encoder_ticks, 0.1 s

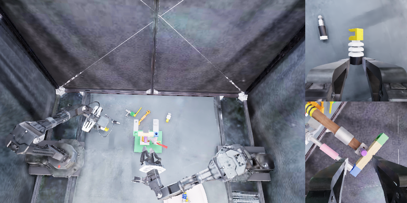R joints 23 28 0 -76 88 -8, 20 18 207, 93 30 -22, -2 64 77, 40. L joints 60 -10 52 -23 48 97, 181 302 60, -11 -27 -96, -93 37 0, 20. Camera -214 17 1256, 43 -1 -90, 2 -100 3
2309,2365,2050,1179,3053,1954,40,2736,1937,2636,1791,2590,3151,20

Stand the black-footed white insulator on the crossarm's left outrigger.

2254,2310,2124,1267,2838,1871,42,2633,1980,2618,1668,2577,3221,0
